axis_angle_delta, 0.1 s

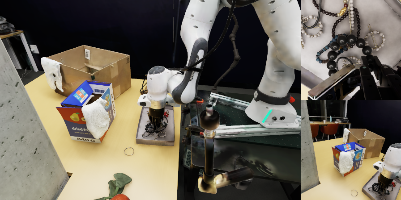R 504 120 47, -2 -1 -100, -73 69 1, 14. Camera 404 752 683, 17 -80 -57, -98 -21 0

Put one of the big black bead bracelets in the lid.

position: 1.1 0.6 -1.5; rotation: 0.24 -0.80 -0.55 1.1; gripper: 0.0
